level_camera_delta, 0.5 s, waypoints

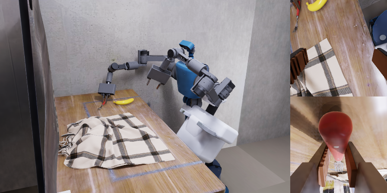R -330 754 1948, -14 77 -62, 98 0 -22, 15. L 53 537 1696, -38 84 39, 91 40 3, 68. Camera 771, 0 34 94, 100 0 0

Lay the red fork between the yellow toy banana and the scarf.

R503455509500500500485 L500500500500500500501
